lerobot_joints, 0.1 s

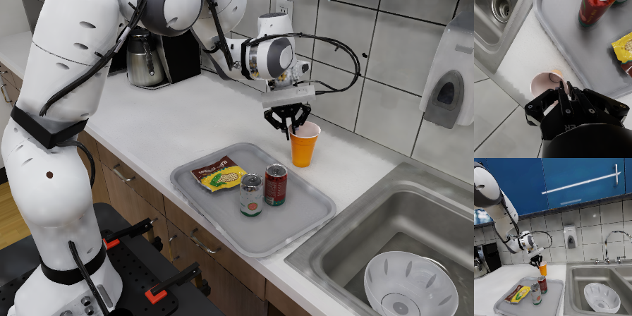R joints -12 26 15 -110 -25 141 -28, 653 0 103, 12 -16 -98, -69 69 -20, 15. Camera -140 -603 724, 56 59 -58, 72 -69 0
{"j1.pos": -12.0, "j2.pos": 26.4, "j3.pos": 15.2, "j4.pos": -110.3, "j5.pos": -25.1, "j6.pos": 140.7, "j7.pos": -27.6, "grip.pos": 17}

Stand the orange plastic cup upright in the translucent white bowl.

{"j1.pos": -11.9, "j2.pos": 27.1, "j3.pos": 14.9, "j4.pos": -109.9, "j5.pos": -25.1, "j6.pos": 142.2, "j7.pos": -27.5, "grip.pos": 0}
